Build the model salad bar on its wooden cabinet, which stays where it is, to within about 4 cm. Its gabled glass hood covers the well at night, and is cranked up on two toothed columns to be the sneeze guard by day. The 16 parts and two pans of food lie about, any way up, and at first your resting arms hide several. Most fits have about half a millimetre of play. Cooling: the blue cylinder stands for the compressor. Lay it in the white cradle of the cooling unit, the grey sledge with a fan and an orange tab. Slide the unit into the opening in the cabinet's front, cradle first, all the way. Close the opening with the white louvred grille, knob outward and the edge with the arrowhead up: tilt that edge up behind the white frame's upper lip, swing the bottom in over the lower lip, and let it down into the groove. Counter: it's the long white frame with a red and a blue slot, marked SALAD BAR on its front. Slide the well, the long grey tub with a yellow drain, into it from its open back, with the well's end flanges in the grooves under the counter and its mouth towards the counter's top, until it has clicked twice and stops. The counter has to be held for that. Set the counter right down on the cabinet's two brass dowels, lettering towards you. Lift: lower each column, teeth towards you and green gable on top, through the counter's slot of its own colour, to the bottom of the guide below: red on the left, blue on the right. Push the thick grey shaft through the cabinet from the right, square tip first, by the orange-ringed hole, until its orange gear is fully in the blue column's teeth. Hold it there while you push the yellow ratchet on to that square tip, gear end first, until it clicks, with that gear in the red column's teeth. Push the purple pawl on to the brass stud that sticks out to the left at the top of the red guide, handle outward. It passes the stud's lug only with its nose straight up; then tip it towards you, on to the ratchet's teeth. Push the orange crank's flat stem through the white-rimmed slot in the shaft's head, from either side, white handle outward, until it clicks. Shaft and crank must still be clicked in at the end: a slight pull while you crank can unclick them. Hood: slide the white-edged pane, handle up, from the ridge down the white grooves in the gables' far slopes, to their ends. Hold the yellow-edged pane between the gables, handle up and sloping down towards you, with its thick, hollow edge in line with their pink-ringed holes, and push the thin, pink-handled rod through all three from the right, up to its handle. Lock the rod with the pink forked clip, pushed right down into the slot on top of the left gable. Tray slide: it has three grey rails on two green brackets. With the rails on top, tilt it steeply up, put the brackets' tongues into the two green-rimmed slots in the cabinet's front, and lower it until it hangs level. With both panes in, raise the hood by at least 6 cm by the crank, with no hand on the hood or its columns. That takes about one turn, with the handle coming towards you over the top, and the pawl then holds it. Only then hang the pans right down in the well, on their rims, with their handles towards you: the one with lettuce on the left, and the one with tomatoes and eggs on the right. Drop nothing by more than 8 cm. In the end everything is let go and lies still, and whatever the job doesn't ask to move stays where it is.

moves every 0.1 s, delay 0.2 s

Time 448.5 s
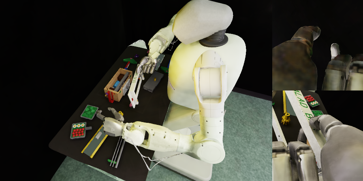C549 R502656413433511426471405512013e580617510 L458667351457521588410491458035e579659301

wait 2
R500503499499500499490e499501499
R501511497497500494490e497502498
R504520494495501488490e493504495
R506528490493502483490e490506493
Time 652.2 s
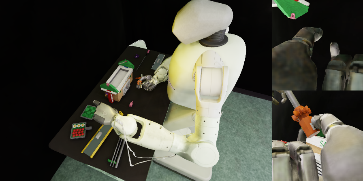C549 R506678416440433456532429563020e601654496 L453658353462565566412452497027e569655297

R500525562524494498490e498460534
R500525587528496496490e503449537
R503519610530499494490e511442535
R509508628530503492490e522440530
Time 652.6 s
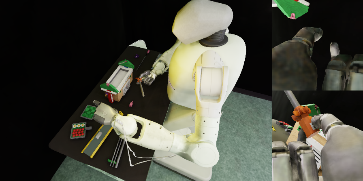C549 R506687436442451435526413543020e600641506 L453659353462565566412452497027e569655297

R518496637528508491490e531442523
R528487633524511492490e537449514
R536480618518513493490e539460507
R538480596513513494490e538471501
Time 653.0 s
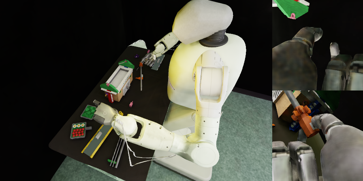C549 R511690489433489426515401502020e609618517 L453659353462565566412452497027e569655297

R533484569508511495490e530482498
R522490539504506497490e518490498
R509495515e507496499
R502499502
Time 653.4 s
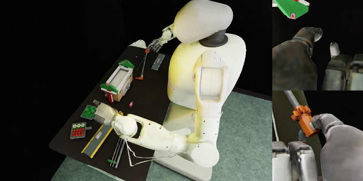C549 R525683525422507438505402483020e623607518 L453659353462565566412452497027e569655297

hold
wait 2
R498503504499502499490e496501501
R493511515494506497490e486506502
R487518524490511495490e475512502
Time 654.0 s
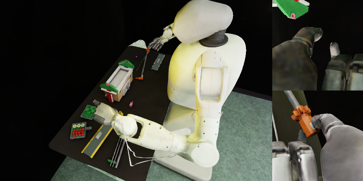C549 R526683528421508439504402483020e623607518 L453659353462565566412452497027e569655297

R484522524488512494490e470515501
R484519521489510496490e472515500
R489512512493506498490e481511499
R495505503498503499490e493504499
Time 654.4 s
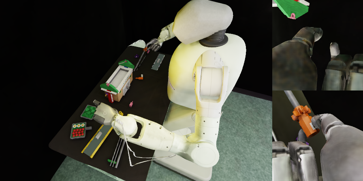C549 R521690538413505452496400497020e615610519 L453659353462565566412452497027e569655297

hold
hold
hold
hold
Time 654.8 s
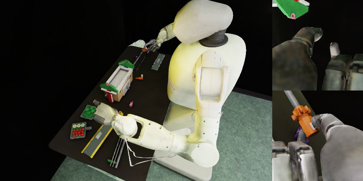C549 R519692539411504455495400501020e611613518 L453659353462565566412452497027e569655297

R500500499
R499500497
R499500496
R499500497
R499500497
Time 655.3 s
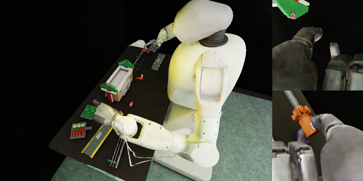C549 R519692539411504455494400501020e611613519 L453659353462565566412452497027e569655297

R498500497
hold
R499500498
R499500497
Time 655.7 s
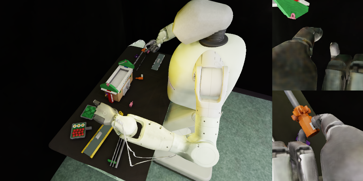C549 R518692538411505455494400501020e611612519 L453659353462565566412452497027e569655297

R499500497
R499500497
R499500497e495496500
R499500497e495496500
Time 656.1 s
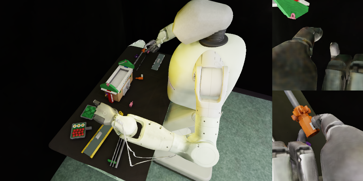C549 R518692536411505455494400501020e611612519 L453659353462565566412452497027e569655297

R497499496
R499500498
hold
hold
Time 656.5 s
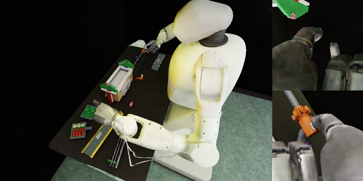C549 R517692535411505455494400501020e610611519 L453659353462565566412452497027e569655297

hold
R499500499
R499500497
R499499496
R499499498
R499499499
hold
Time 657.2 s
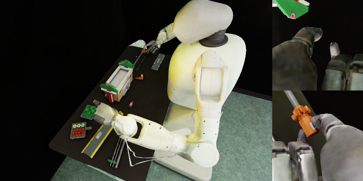C549 R517692534411505455494400501019e611611519 L453659353462565566412452497027e569655297

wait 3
R499500499
R498500497
R498500497
R499500497
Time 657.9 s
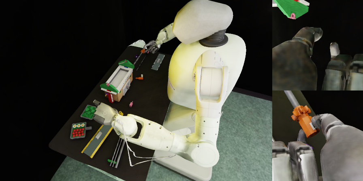C549 R517692534411505455494400501019e611611519 L453659353462565566412452497027e569655297

R499500497
R499500497
R498500497
R498500498
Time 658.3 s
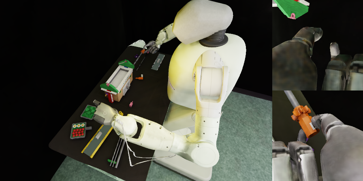C549 R516692532411505455494400501019e611610519 L453659353462565566412452497027e569655297

R499500497
R499500496
R499500497
R498500498
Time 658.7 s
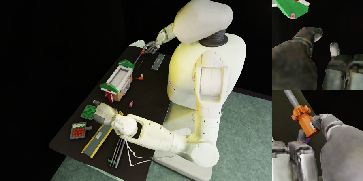C549 R515692531411505455494400501019e611610519 L453659353462565566412452497027e569655297

R498500498
R498500497
R499500496
R499500497
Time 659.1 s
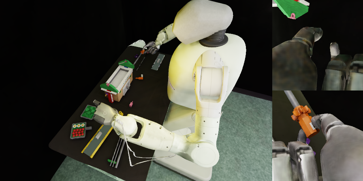C549 R515692530411505455494400501019e611610519 L453659353462565566412452497027e569655297

Re495497500
Re495497500
hold
hold
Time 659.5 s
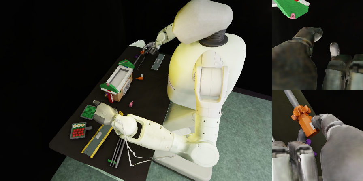C549 R515692529411505455494400501019e610610519 L453659353462565566412452497027e569655297

hold
R497500494
R495501488
R495501488499500501490
R495500489
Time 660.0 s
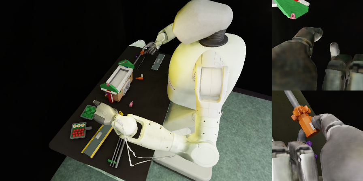C549 R514692527411504455495400501019e610609519 L453659353462565566412452497027e569655297

R495500488
R494500487
R496500490
R496500490
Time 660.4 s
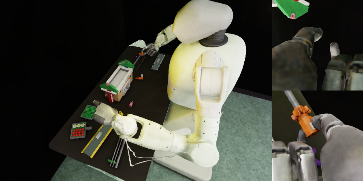C549 R512692522411503455495400502019e609609519 L453659353462565566412452497027e569655297

R495500488
R494500487
R495500490
R496500490
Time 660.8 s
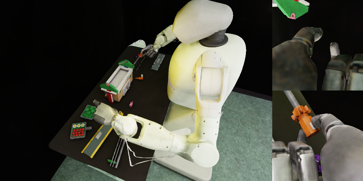C549 R510692517411503455495400502019e609609519 L453659353462565566412452497027e569655297

R495500489
R494500488
R495500490
R496500490
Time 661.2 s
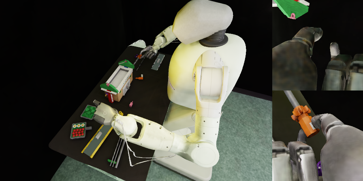C549 R508692513411503455495400502019e608609519 L453659353462565566412452497027e569655297

R495500488
R494500487
R496500490
R496500490
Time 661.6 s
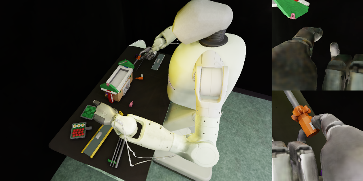C549 R506692508411503455495400502019e606610519 L453659353462565566412452497027e569655297

R495500488
R494500487
R495500490
R496500490
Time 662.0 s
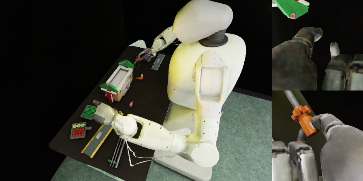C549 R504692503411503455495400502019e605610519 L453659353462565566412452497027e569655297

R495500488
R494500487
R496500490
R496500490
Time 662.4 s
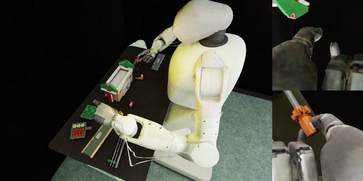C549 R502692498411503455495400502019e603610518 L453659353462565566412452497027e569655297

R495500488
R495500488
R496500489
R496500490
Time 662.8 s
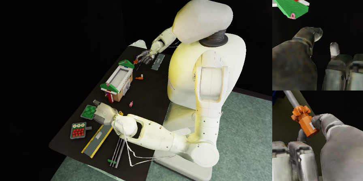C549 R500692494411503455495400502019e601611518 L453659353462565566412452497027e569655297

R496500490
R496500491
R497500492
R497500493
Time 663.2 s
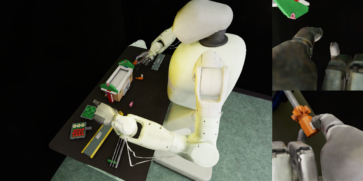C549 R498692490411503455495400502019e599611518 L453659353462565566412452497027e569655297

R497500493
R498500495
R498500496
R498500495
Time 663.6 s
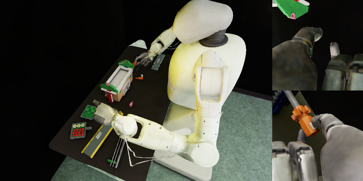C549 R497692487411503455495400502019e598612517 L453659353462565566412452497027e569655297

R499500495
R499500496
R498500496
R498500496
